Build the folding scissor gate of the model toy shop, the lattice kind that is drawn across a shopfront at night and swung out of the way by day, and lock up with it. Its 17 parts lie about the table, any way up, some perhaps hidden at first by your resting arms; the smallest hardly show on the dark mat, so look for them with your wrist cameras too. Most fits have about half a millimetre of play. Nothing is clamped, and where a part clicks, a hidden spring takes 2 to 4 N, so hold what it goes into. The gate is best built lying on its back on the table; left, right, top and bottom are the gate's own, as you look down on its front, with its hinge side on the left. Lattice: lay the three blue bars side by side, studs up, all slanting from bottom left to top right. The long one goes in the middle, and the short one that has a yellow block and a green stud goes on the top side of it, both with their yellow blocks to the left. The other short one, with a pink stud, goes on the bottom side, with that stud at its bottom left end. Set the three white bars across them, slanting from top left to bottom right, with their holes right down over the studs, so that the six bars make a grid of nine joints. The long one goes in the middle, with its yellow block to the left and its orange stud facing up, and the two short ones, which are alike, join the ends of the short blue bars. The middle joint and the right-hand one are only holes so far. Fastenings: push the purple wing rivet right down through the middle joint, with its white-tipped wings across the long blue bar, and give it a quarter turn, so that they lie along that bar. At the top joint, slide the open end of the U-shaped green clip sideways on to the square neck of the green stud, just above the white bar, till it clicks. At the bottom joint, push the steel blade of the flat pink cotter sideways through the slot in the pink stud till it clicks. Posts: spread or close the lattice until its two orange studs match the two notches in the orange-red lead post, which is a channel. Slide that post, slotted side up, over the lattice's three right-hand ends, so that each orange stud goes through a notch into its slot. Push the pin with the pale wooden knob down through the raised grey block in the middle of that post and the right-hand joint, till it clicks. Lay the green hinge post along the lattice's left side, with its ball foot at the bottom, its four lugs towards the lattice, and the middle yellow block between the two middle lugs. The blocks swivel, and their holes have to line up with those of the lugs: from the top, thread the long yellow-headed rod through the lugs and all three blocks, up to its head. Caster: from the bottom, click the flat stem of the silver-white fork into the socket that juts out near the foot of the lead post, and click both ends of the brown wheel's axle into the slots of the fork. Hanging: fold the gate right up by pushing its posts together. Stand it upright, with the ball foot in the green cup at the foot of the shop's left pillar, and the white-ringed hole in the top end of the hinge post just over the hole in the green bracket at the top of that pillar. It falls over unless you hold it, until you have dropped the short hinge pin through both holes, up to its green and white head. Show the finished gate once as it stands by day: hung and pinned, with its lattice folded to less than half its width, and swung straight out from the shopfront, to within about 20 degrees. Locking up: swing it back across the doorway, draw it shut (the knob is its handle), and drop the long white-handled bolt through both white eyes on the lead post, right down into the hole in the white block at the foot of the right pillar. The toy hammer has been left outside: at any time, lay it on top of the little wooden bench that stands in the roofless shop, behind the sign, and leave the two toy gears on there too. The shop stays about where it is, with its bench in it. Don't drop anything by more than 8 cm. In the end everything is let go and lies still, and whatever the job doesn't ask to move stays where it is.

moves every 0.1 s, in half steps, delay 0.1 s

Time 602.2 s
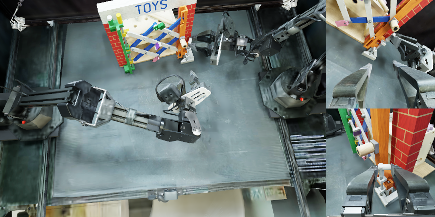C571 R523673372405517527528502596022 L524673342497522598567428518035

R500516496
R499516494
R499512494
R499506494
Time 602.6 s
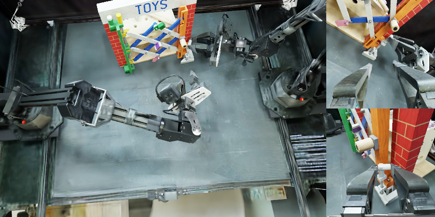C571 R523675372405517527528503596022 L524673342497522598567428518035

R500504496
R498502496
R500502496
R500502496
R498502496
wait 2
R499500498502498499514
R501500497502498499510
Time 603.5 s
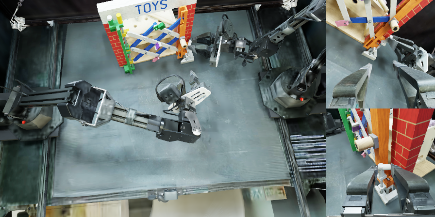C571 R523675372405517527528502596024 L524673342497522598567428518035

R499500498500500500507
hold
hold
hold
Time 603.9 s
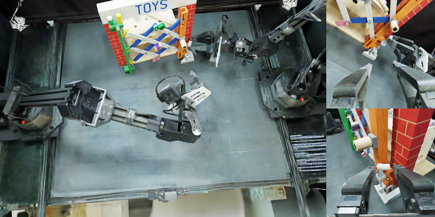C571 R523676372405517527528502596031 L524673342497522598567428518035

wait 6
R515494499
R531490495
R540476495
R544468497
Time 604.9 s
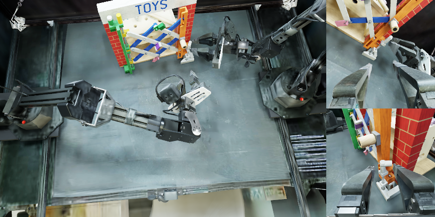C571 R527675369405517526527501596031 L524673342497522598567428518035

R544460497
R543456496
R544452497
R544452497
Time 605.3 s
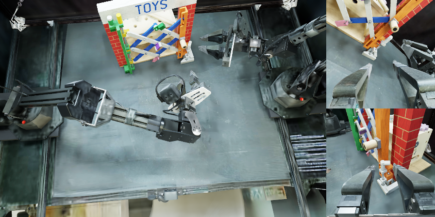C571 R534667368405516526526502596031 L524673342497522598567428518035

R530470502
R516488505
R505500506
R504504507
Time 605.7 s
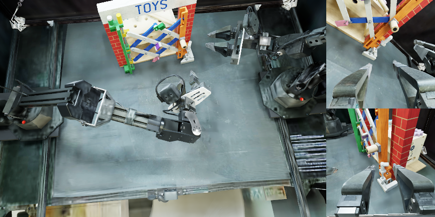C571 R537663367405516526526501597031 L524673342497522598567428518035

R502502508
R502502508
R500500504
hold
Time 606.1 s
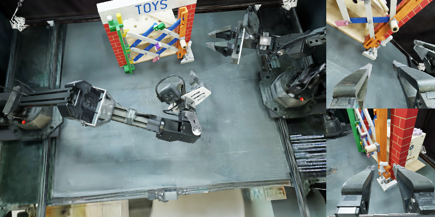C571 R538663368405517527527502596031 L524673342497522598567428518035

hold
hold
hold
hold
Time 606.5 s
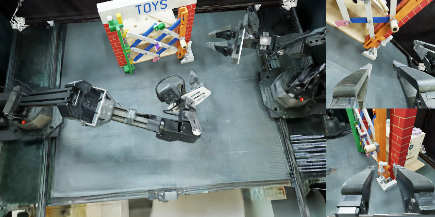C571 R538663368405517527527502596031 L524673342497522598567428518035

hold
hold
hold
hold
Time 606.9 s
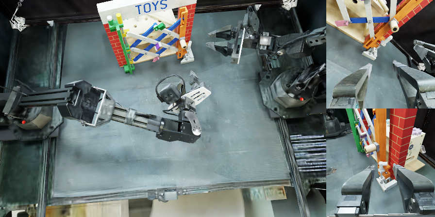C571 R538663368405517527527502596031 L524673342497522598567428518035

hold
hold
hold
hold
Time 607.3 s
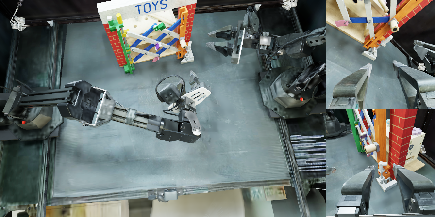C571 R538663368405517527527502596031 L524673342497522598567428518035

done
